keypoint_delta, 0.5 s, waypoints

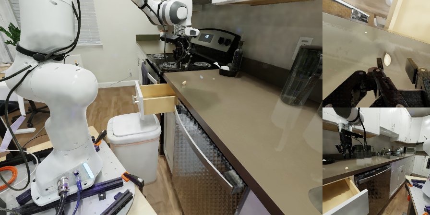R 113 240 901, 2 100 2, -50 -1 87, 40. Camera 352, 0 49 87, 100 0 0

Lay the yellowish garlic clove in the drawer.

R521503515493500499500502492
